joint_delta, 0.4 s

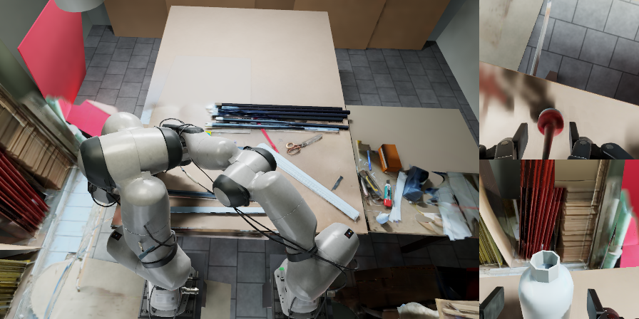R joints 44 61 9 -74 110 153 -137, 511 454 61, 13 89 -44, 99 -15 -1, 83. L joints 154 -21 -125 -150 -46 155 -36, 331 498 41, 0 -1 -100, 97 26 0, 46. Camera -136 9 1169, 50 -1 -87, 2 -100 3

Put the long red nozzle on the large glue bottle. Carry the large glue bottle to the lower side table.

R511528497539488509519501 L497449485517418491554499
